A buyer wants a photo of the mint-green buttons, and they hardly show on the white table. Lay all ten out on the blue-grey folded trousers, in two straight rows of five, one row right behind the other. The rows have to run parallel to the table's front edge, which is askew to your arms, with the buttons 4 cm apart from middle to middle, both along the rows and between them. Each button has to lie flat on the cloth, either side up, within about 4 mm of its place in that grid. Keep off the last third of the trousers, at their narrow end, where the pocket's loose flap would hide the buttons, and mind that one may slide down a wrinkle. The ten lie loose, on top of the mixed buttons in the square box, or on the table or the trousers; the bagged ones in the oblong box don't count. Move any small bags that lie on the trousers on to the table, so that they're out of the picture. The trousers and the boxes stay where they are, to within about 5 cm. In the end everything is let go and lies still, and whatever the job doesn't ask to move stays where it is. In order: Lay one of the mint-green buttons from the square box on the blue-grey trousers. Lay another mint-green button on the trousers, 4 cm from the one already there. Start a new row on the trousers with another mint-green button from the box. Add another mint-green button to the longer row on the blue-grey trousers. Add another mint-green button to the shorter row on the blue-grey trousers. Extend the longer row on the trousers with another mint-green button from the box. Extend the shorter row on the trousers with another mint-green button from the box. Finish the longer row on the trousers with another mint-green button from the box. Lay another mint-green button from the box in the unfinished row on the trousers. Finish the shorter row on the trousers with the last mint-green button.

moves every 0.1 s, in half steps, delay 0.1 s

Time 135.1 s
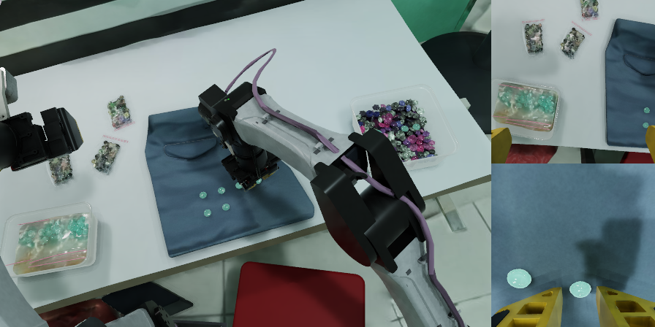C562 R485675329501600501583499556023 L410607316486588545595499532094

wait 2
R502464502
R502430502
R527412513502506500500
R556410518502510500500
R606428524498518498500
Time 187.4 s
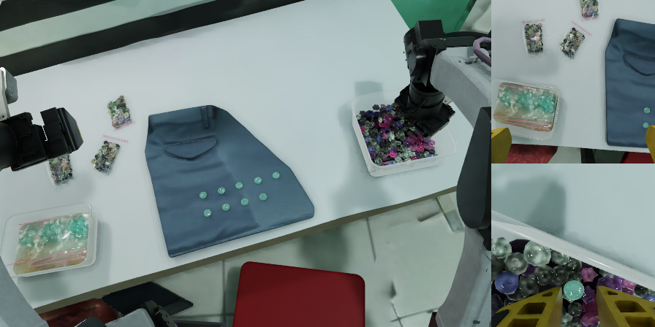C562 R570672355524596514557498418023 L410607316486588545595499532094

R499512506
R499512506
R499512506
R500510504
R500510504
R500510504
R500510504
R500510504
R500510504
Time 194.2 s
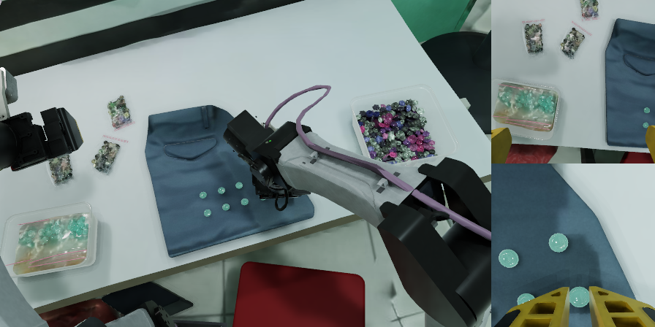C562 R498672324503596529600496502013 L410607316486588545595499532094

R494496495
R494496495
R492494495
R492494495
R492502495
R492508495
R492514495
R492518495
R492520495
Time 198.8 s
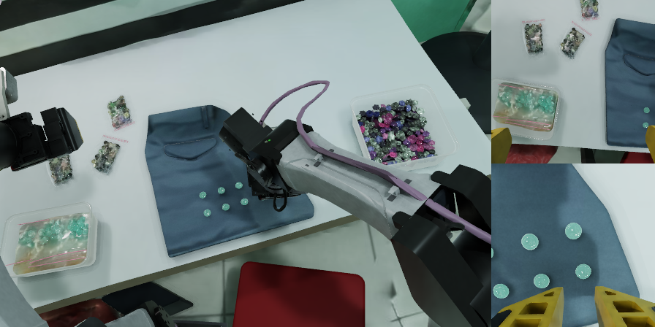C562 R494663322496595530599499514021 L410607316486588545595499532094

R463410468510444501500
R467420470510448499500
R472428477510456499500
R474430481510460501500
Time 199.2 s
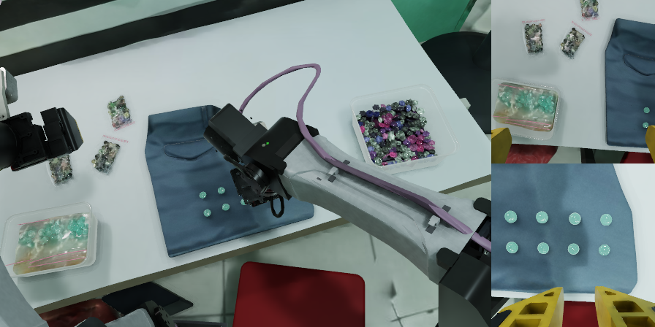C562 R488653316488594531592499538021 L410607316486588545595499532094

R479438486510468503500
R483444490508472503500
R491456495508480503500
R492464499506488503500
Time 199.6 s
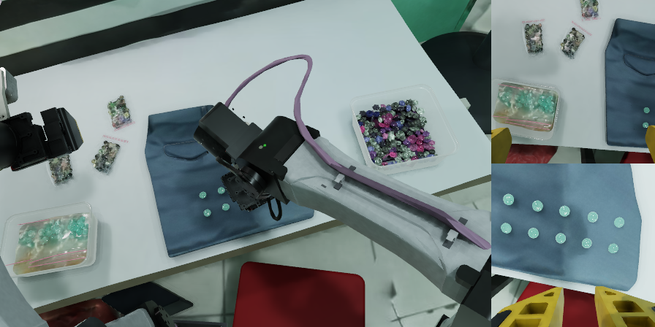C562 R486648313484594531587498550021 L410607316486588545595499532094

R496470502506492503500
R496470504506494505500
R495470506508494505500
R493470505508496505500
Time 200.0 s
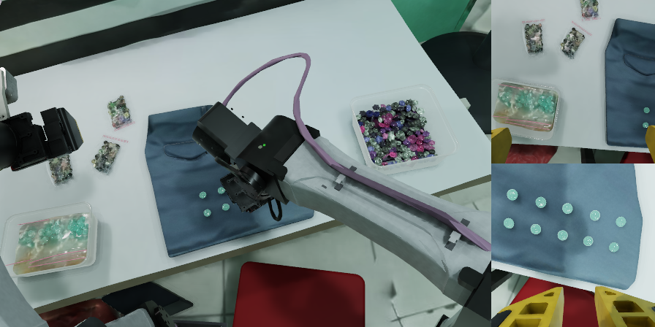C562 R486648313484594530586498551021 L410607316486588545595499532094

R495470508508496505500
R495470508508496505500
R495470508508496505500
R495470508508496505500
R495470508508496505500
R495472508506498505500
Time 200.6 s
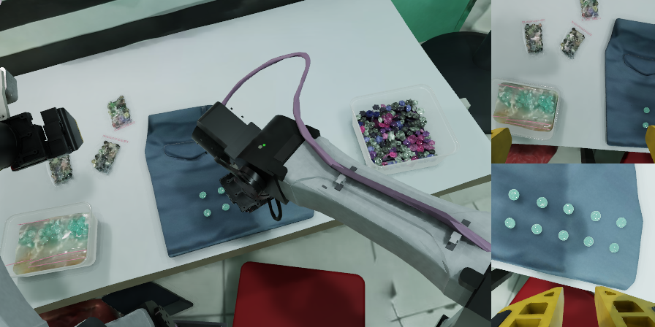C562 R485646313483594531585498552021 L410607316486588545595499532094

R497480506504498504500
R500492502
hold
hold
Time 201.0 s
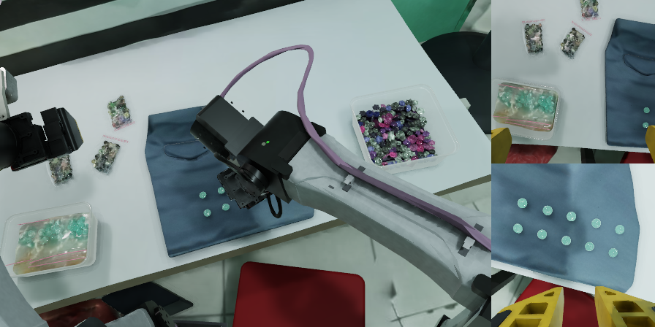C562 R485644314481593533585498553021 L410607316486588545595499532094

hold
hold
hold
hold
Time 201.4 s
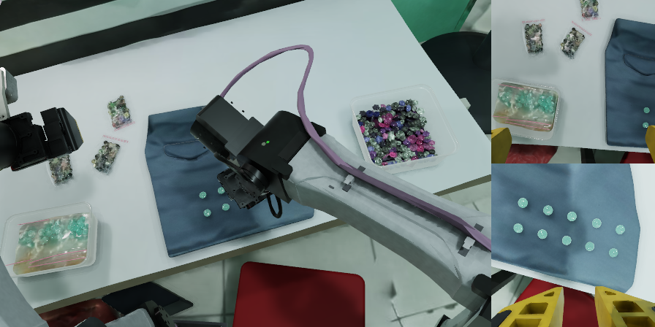C562 R485644313481593533584499554021 L410607316486588545595499532094

hold
hold
hold
hold
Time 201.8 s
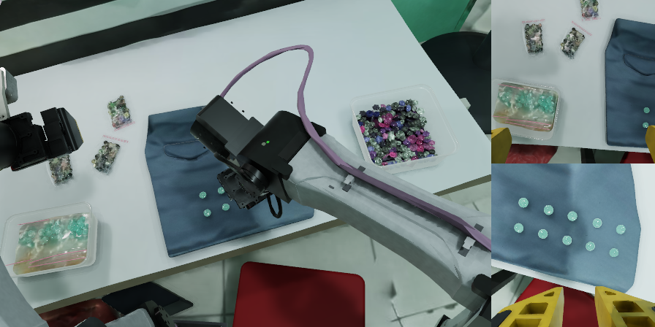C562 R485643313481593532584499554021 L410607316486588545595499532094

hold
hold
hold
hold
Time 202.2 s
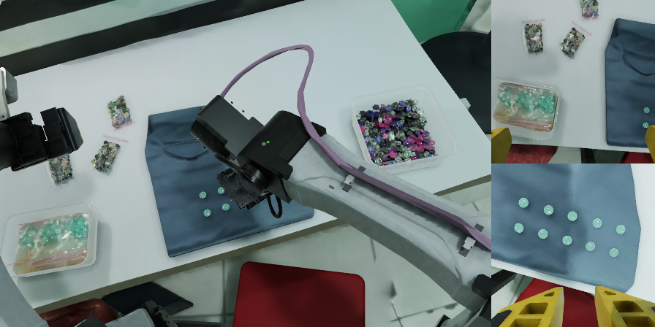C562 R485643313481593532584499554021 L410607316486588545595499532094

done
